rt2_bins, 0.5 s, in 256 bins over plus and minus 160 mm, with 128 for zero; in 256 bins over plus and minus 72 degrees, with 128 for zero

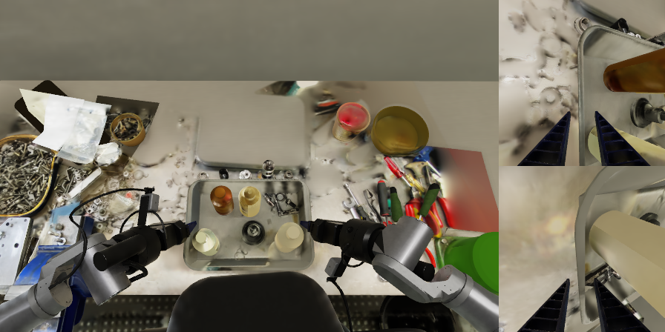R 278 -196 39, 29 44 -85, 6 88 47, 35. L 303 131 45, 44 -45 -78, -6 -88 47, 35. Camera 145 -24 866, 36 -3 -93, -8 -100 0

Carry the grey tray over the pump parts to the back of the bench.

0 128 129 125 128 128 128 170 128 126 124 128 128 128 171
